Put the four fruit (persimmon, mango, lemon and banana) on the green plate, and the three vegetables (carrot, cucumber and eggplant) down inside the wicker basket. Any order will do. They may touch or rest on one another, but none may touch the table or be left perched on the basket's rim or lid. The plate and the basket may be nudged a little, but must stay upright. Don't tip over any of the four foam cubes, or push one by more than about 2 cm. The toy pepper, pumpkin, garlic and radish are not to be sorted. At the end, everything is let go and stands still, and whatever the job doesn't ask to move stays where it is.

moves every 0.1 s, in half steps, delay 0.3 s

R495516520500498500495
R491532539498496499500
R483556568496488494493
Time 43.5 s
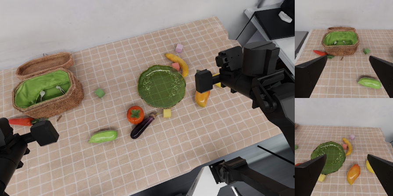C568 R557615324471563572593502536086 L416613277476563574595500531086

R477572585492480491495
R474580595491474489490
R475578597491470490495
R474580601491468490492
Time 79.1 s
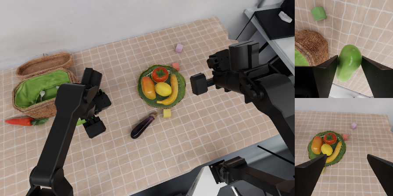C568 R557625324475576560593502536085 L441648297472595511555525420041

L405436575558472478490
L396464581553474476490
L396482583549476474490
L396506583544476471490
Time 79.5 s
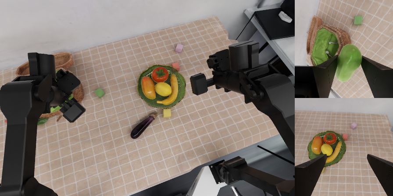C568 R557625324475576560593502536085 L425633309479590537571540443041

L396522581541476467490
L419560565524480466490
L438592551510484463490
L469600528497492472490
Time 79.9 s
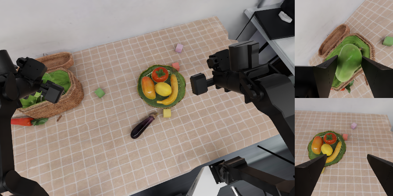C568 R557625324475576560593502536085 L401633327486576564589538475041

L487590513489496482490
L499564504486500491490
L499548502487500494490
L502538501491502497490
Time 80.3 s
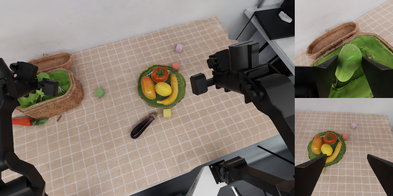C568 R557625324475576560593502536085 L393649333495576565597520484041

L499532502494500498490
L500518500
L502506501
hold
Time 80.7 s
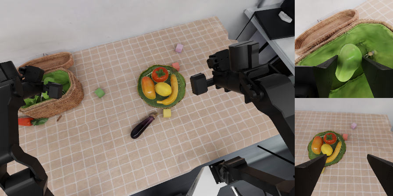C568 R557625324475576560593502536085 L393660333498581558597515482041

hold
hold
hold
L499498502500500500519
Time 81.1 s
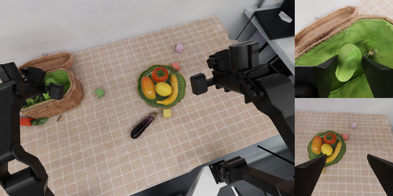C568 R557625324475576560593502536085 L393661333498581558597515482041

L499498502500500500519
L499496502500500500519
hold
L501478490
L505456479
L522428459498504499500
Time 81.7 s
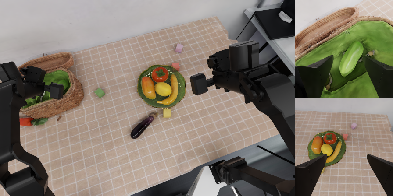C568 R557625324475576560593502536085 L393660333498581558597515482060

L538416445498506499500
L569450435496512499500
L592488434494518498500
L610520436493522496500
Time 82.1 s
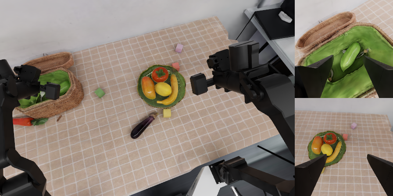C568 R557625324475576560593502536085 L397648326499582557597514480060

L617526436495522496500
L619528435497522497505
L621526436497522497505
L623524436498522495505
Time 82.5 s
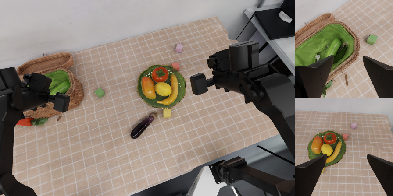C568 R557625324475576560593502536085 L418648313509584554594511467060

L621522436496522494500
L621522436498522495500
L621524436498522495500
L621528436500522494500
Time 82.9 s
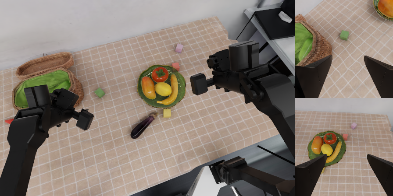C568 R557625324475576560593502536085 L439651302518584551588509454065

L621532438500522494500
L615538440502520494500
L613540441501518496500
L588534452499510497500
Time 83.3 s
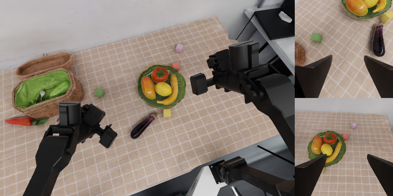C568 R557625324475576560593502536085 L464656289529583547581505441065

L565526463
L531514483
L510506495
hold
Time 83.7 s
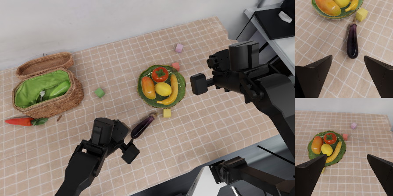C568 R557625324475576560593502536085 L484663278536582544574504433065

hold
hold
hold
L509526511499500497500
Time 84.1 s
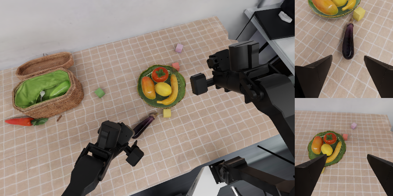C568 R557625324475576560593502536085 L487664277535583544575504434065

L518552521499498496500
L523570527499496496500
L524572527
L518556523
L512540515
L506518508498498499460
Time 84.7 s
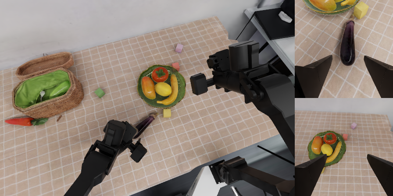C568 R557625324475576560593502536085 L490675280537582545576502435065

L501508503498498499460
L500500500500500500460
L500500500500500500463
L500502500500500500464
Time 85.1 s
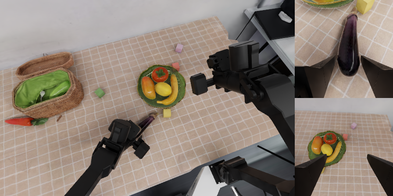C568 R557625324475576560593502536085 L492682283536582544576501435037

L499500502500500500465
L500500500500500500465
L490476503
L481450506
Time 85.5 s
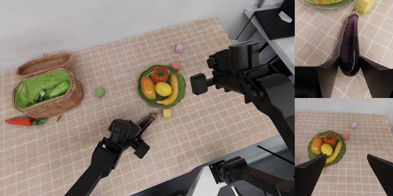C568 R557625324475576560593502536085 L492682283536582544576501435035

L473428510
L471420509
L483450507
L495484502
hold
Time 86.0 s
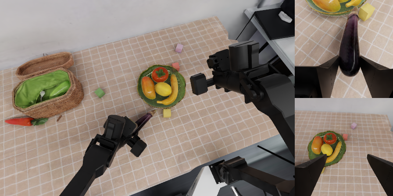C568 R557625324475576560593502536085 L487669285536582544577501436035

hold
hold
hold
L518488515
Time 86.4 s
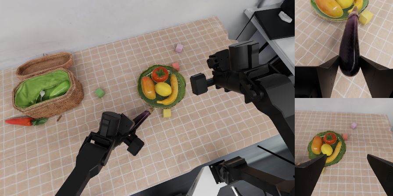C568 R557625324475576560593502536085 L487667285536582545576501435035

L534474531501500503490
L521430530504504508490
L500396523504506512490
L476370515507512522490
L466364507509516529490
L447370505510518533490
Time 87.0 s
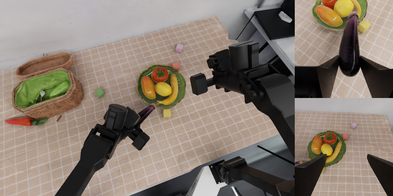C568 R557625324475576560593502536085 L490655291534583544575505434035

L435378512509516535490
L407412525507516534490
L385438535507518536490
L369474544505518535490
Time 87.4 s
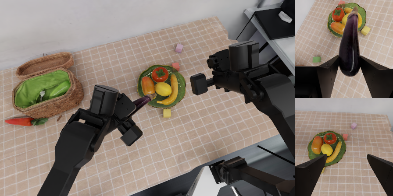C568 R557625324475576560593502536085 L484632293524586546565521427035

L368492546503518535490
L368500548505518535490
L365500549509518537490
L367498550515518537490
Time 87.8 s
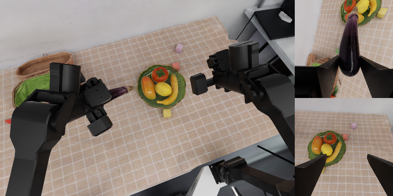C568 R557625324475576560593502536085 L457622302508588547546539420035

L367498550516516539490
L364496551517514542490
L365496549517514544490
L365498549516512548490
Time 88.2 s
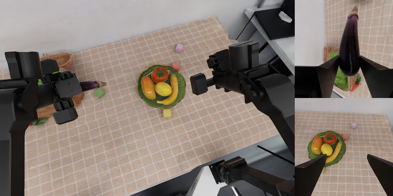C568 R557625324475576560593502536085 L431622311493584554524554419035

L366500552513512549490
L385516552507510542490
L400528551504508537490
L438572538490506524490
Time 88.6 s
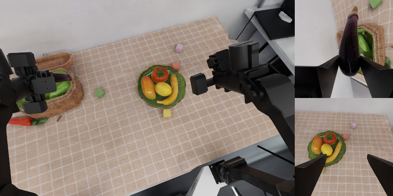C568 R557625324475576560593502536085 L407623320477574563501565424035

L466606526477504513490
L487614513472502501490
L496602507476500496490
L497572501483500494490
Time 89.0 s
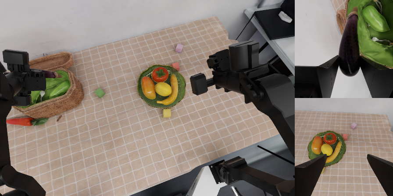C568 R557625324475576560593502536085 L390633329466569564482562424035

L497554501487500494490
L500538500491500497490
L500536500491500497490
L500522500494500498490
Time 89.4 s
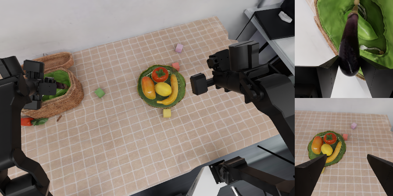C568 R557625324475576560593502536085 L389652330468579553483550415035

L498504499
L500498500
hold
hold
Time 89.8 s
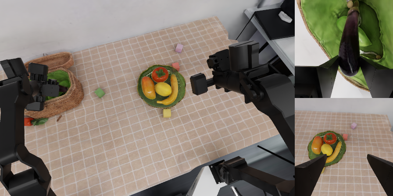C568 R557625324475576560593502536085 L389657329470582549484546413035

hold
L500500500500500500518
L501500503500500500518
L499500502500500500518
L500498500
L499476489502500501500
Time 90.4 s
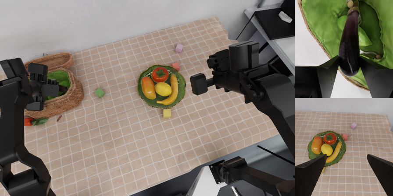C568 R557625324475576560593502536085 L389657330470582549484546413052

L503454480506500502500
L489432465515480488500
L480428453522460472500
L473440455527442457500
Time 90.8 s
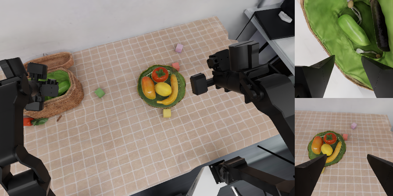C568 R557625324475576560593502536085 L389653328469581550484547413054

L474456464529436451500
L473466468530434449500
L469468466530434449500
L466472463528434448495
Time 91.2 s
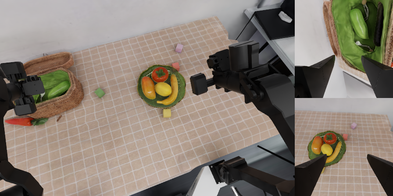C568 R557625324475576560593502536085 L385641321469579552520559422054

L465476465526434448495
L464486462524434447500
L461496459522434446500
L462512462521434446500
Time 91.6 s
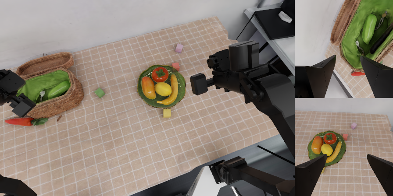C568 R557625324475576560593502536085 L378635314471579554571556456048

L465520465519432445500
L469530468517432444495
L472536471514432446495
L474544476512432445500
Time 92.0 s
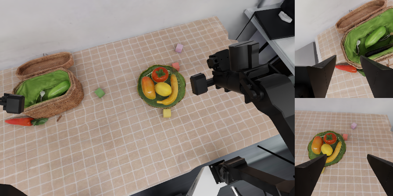C568 R557625324475576560593502536085 L370635306474581552596528504048

L474546476512430447500
L476546477512428447500
L476546477509428448500
L476548477509428450500
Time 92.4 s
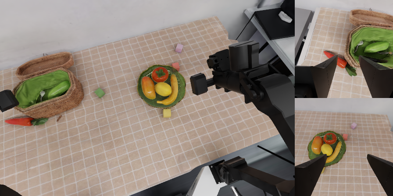C568 R557625324475576560593502536085 L363644300480585548581487557043

L478546478508426452500
L476548477507426454500
L474550476505428453500
L473552474500448464500
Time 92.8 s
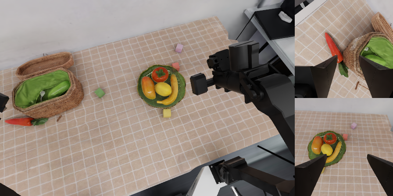C568 R557625324475576560593502536085 L358653294485589544534463586043

L473552474496466475500
L484530486498486489500
L495510496
hold
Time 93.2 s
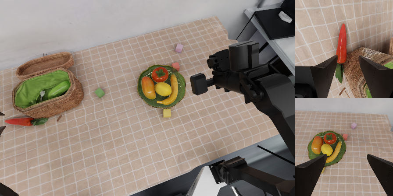C568 R557625324475576560593502536085 L354662289490591539492460591043

hold
hold
hold
L513512506501492490506
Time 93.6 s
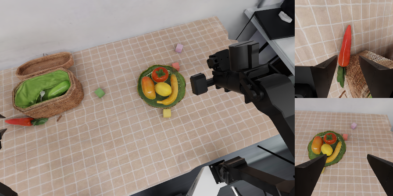C568 R557625324475576560593502536085 L353665288491592538487461591043

L527526513501488477506
L540548520502476458513
L547560524503470448509
L535562522500478462505
L521556520498492482500
L508544513496500494500
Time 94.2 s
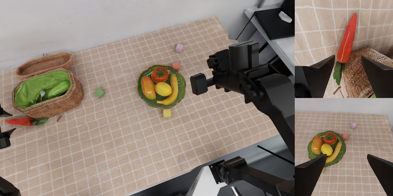C568 R557625324475576560593502536085 L360673291508592539464466587060

L503534510
L499518504498500499460
L500508500498500499460
L500502500500500500460
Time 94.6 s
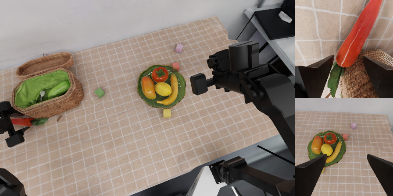C568 R557625324475576560593502536085 L363682294514591538459470586059

L500502500500500500460
L500502500500500500460
L501502498498500499460
L505474491502500501490
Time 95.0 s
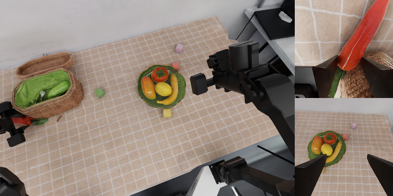C568 R557625324475576560593502536085 L363683294514591538458470586041

L508446484503498503490
L510422478504498506490
L512414477507498504490
L509448486
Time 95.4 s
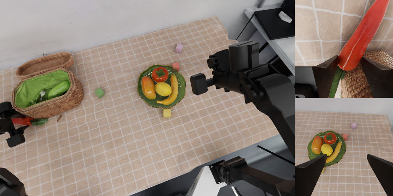C568 R557625324475576560593502536085 L363680293513591538458470586041

L504482495
hold
hold
hold
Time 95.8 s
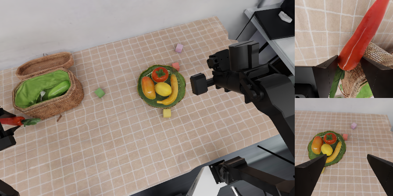C568 R557625324475576560593502536085 L365667290510590542458466584041

hold
L502472501503496503490
L501446503509494505490
L506404508516476503490
L513380513522462499490
L530388536524456491490
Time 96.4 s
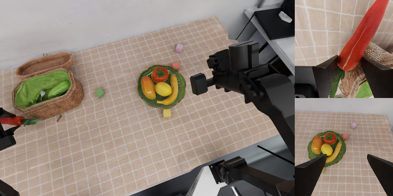C568 R557625324475576560593502536085 L365662291508589544457463583041

L545406555525458489490
L565444583519460481490
L576468600517458474490
L582490608518458472490
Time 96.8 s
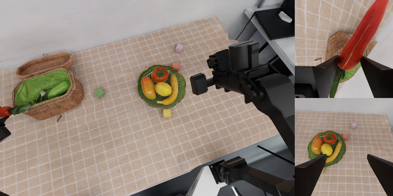C568 R557625324475576560593502536085 L370642297497582558436454561041

L581502610520458473490
L568530591512462472490
L553554573503466472490
L528572543494478479490
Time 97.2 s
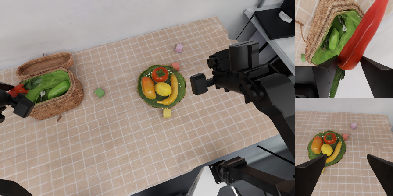C568 R557625324475576560593502536085 L385638316492576564416460537041

L513580523489486483490
L504568508486496491490
L501552504487500495490
L499536502491500497490
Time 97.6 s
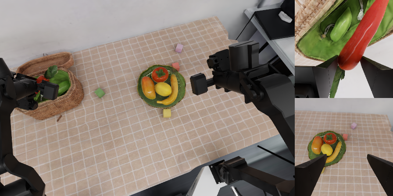C568 R557625324475576560593502536085 L395651329491578562405475519041

L499530502492500497490
L498518499
L498506499
hold
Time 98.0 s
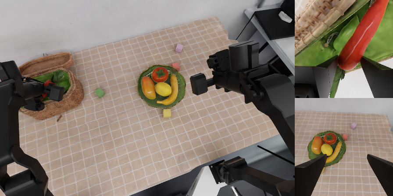C568 R557625324475576560593502536085 L395660329494582556404479520040

hold
L497498501500500500516
L499498502500500500516
L500500500500500500515
L500500500
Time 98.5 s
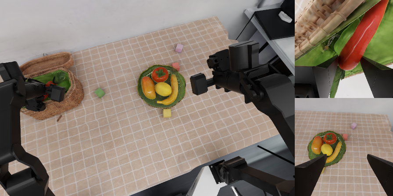C568 R557625324475576560593502536085 L395661329494583555404480520040

L503476491504500501500
L505450480508500503500
L511432461502522520500
L513422449494544536500
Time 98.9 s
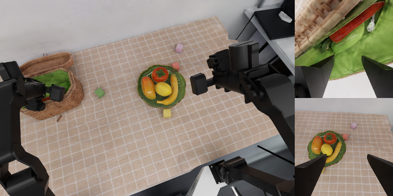C568 R557625324475576560593502536085 L395661329494583555404480520055

L516434446491562550500
L519448451493568557500
L521464450495570559512
L522468446495570559512
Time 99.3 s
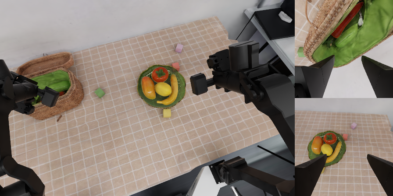C568 R557625324475576560593502536085 L397645320492582557418462543055

L523472444493570559512
L526476443492568561505
L524480441492568561511
L526482441492568561507
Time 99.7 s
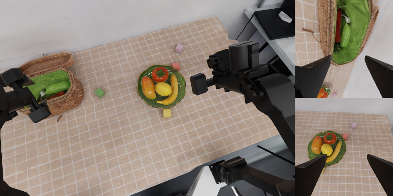C568 R557625324475576560593502536085 L400638311490580559462442572069

L524480441489566562509
L526480441489566562500
L527480439487566563500
L527480439487566563500
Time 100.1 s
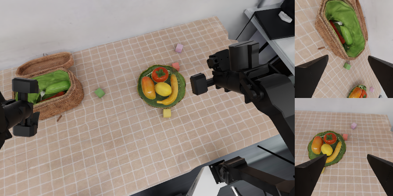C568 R557625324475576560593502536085 L406632299486578561532446578082

L527480439485566563500
L528482438485564563500
L525480439489546545500
L524482441492530529500
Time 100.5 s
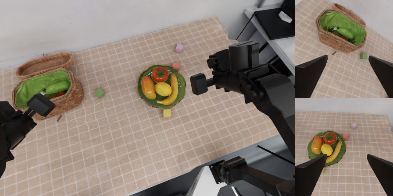C568 R557625324475576560593502536085 L411628288482577562577472557085

L514488465496512511500
L506496489
hold
hold
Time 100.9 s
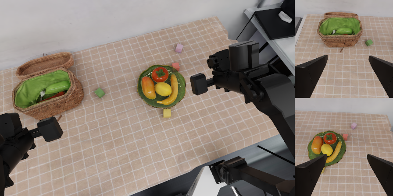C568 R557625324475576560593502536085 L416623277480576562595498532085

hold
hold
hold
hold
